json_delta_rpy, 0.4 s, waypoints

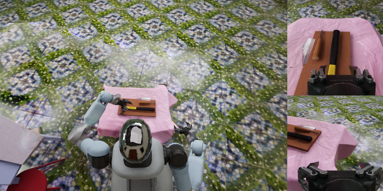R 294 -329 135, 77 22 -60, 27 -96 0, 104. L 463 79 99, 2 -66 -75, -100 -1 -1, 60. Camera -109 -38 1377, 48 1 -88, -1 -100 -1

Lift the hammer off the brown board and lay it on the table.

{"left": {"position": {"x": 22.1, "y": -27.0, "z": -26.3}, "rotation": {"roll": 0.9, "pitch": 0.6, "yaw": -4.9}}}
